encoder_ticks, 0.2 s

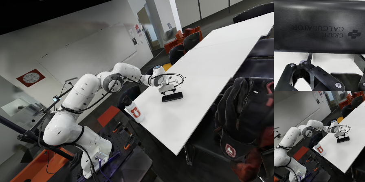R joints -10 69 10 -71 -9 143 -38, 747 -18 1, 8 7 -99, -61 79 0, 83. Camera 198 -602 615, 36 82 -44, 68 -56 -48
1937,2827,2157,1244,1948,3680,1617,83

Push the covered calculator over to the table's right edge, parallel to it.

1885,2747,2186,1092,1911,3727,1492,83
